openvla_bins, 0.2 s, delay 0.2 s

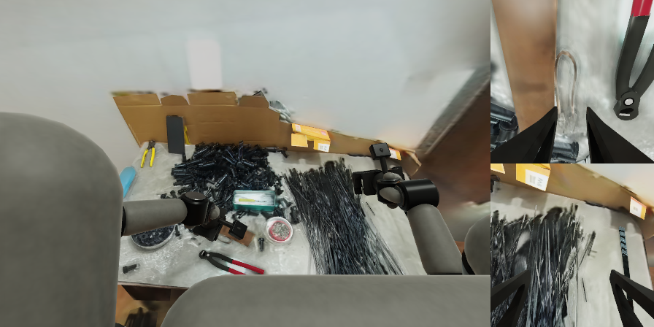R 396 45 705, 12 -8 99, 98 -14 -13, 89. L -105 228 710, -2 69 72, -34 67 -66, 31. Base. Camera 700, 2 -69 -72

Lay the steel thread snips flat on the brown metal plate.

128 128 128 128 128 128 254 130 129 129 128 129 128 87 128 128 128
